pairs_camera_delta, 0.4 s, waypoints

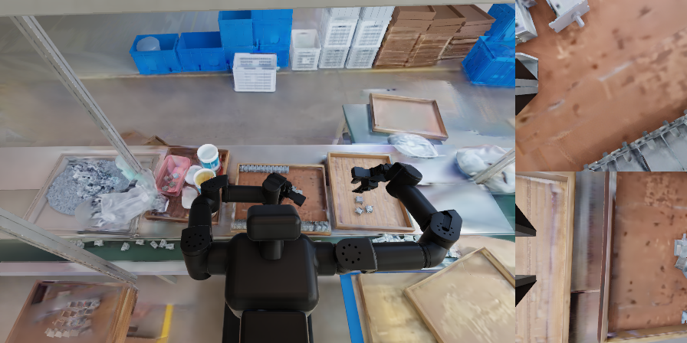R 486 75 1211, -31 37 87, 3 -91 40, 39. L 112 169 1285, 2 56 83, -54 70 -46, 1. Camera 1274, -2 -56 -83

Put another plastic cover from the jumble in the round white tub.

R: position x=+0 y=+0 z=+0 grip=-1 | L: position x=-2 y=-12 z=-17 rotation rx=-0.1 ry=-0.1 rz=+0.2 grip=-1
